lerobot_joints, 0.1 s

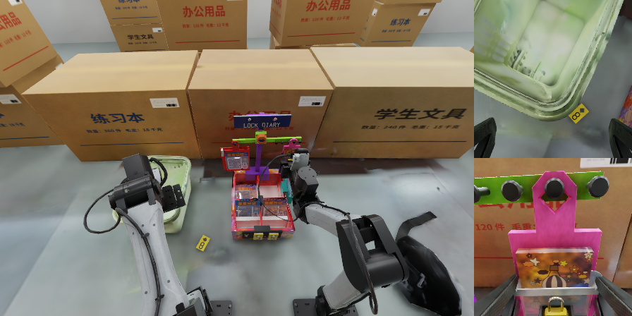R joints 10 94 45 49 10 0, 479 -143 237, 100 0 1, 0 -100 0, 64. L joints 24 73 88 -78 1 2, 248 312 273, 41 17 -89, 38 -92 0, 98. Camera -71 69 822, 68 1 -73, -1 -100 -2
{"right_j1.pos": 10.4, "right_j2.pos": 93.6, "right_j3.pos": 44.6, "right_j4.pos": 49.2, "right_j5.pos": 10.1, "right_j6.pos": 0.0, "right_grip.pos": 65, "left_j1.pos": 24.4, "left_j2.pos": 72.9, "left_j3.pos": 87.8, "left_j4.pos": -78.4, "left_j5.pos": 0.5, "left_j6.pos": 1.7, "left_grip.pos": 99}

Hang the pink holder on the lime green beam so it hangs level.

{"right_j1.pos": 10.4, "right_j2.pos": 93.3, "right_j3.pos": 44.6, "right_j4.pos": 48.7, "right_j5.pos": 10.3, "right_j6.pos": 0.0, "right_grip.pos": 53, "left_j1.pos": 24.4, "left_j2.pos": 72.9, "left_j3.pos": 87.8, "left_j4.pos": -78.4, "left_j5.pos": 0.5, "left_j6.pos": 1.7, "left_grip.pos": 100}
